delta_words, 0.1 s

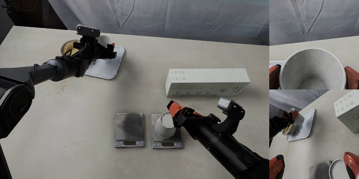R 130 448 196, -42 42 80, 73 68 3, 84. L -129 529 520, 25 45 86, 96 3 -29, 77. Camera 642, 0 86 50, 100 0 0

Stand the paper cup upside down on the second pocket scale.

R left 4 up 8 away 1 tipaway 1 ccw 1 open 1 L right 1 up 6 tipaway 1 close 2
